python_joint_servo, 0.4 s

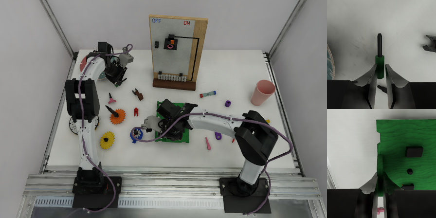R joints 54 103 70 -40 -11 -32, 195 -7 61, 0 34 -94, 100 -4 -1, 8. L joints -1 134 113 -48 19 41, 515 274 43, 33 -33 -88, -71 -71 0, 15. Camera -169 18 962, 49 2 -87, 1 -100 -1
right.servo_j([0.949, 1.798, 1.217, -0.703, -0.192, -0.564])
right.gripper.move(0.008)
left.servo_j([-0.016, 2.341, 1.966, -0.830, 0.329, 0.711])
left.gripper.move(0.015)

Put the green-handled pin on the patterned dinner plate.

right.servo_j([0.956, 1.807, 1.181, -0.651, -0.174, -0.555])
right.gripper.move(0.000)
left.servo_j([-0.016, 2.346, 1.939, -0.792, 0.333, 0.714])
left.gripper.move(0.000)
